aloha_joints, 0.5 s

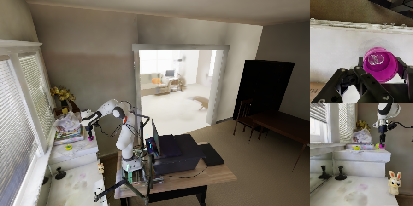R joints -29 -13 -1 -137 -2 124 -48, 395 -234 47, -2 -2 -100, -34 94 -1, 58. Camera -70 1235 1011, -16 -91 -37, -98 18 0
[-0.497, -0.230, -0.023, -2.394, -0.041, 2.168, -0.834, 0.66]

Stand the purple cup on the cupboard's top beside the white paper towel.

[-0.504, -0.173, -0.036, -2.376, -0.031, 2.203, -0.853, 0.21]
